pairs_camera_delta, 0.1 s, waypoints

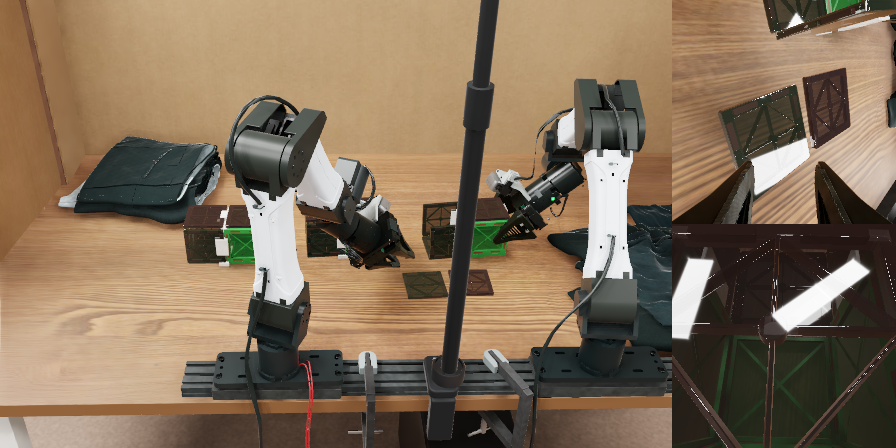R 314 8 1490, -75 59 30, -10 -55 83, 78. L 121 62 1370, 71 42 56, 70 -50 -51, 33. Camera 862, 0 -84 -54

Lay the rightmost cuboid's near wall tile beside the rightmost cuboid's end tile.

R: position x=+0 y=+0 z=+0 rotation rx=-0.2 ry=-0.3 rz=-0.5 grip=-10 | L: position x=+17 y=-44 z=+0 rotation rx=+12.2 ry=+8.8 rz=+8.6 grip=+1
